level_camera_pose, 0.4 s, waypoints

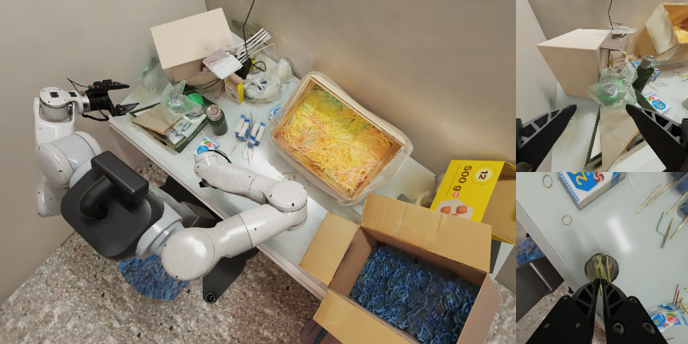R -158 1155 180, 1 100 -3, 93 0 36, 5. L -499 999 502, 70 58 41, 51 0 -86, 82. Camera 1231, 0 98 20, 100 0 0
R460789295501600497593500536005 L375750376570558541551500414082

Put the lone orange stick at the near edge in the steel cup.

R463784293499600502594500535019
